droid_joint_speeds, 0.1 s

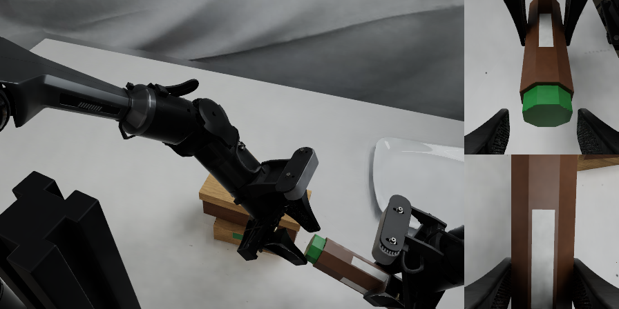R joints 1 78 -35 34 53 -102, 199 -193 115, 5 45 -89, 99 -14 -1, 42. L joints -35 108 -63 -67 42 105, 217 -84 134, -11 -73 -68, -99 14 0, 51. Camera -100 -86 616, 66 23 -72, 32 -95 0

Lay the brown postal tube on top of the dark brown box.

[0.29, 0.04, -0.24, -0.12, -0.03, 0.39, 0.69, 0.46, -0.20, 0.17, 0.04, 0.06, -0.04, 0.47]
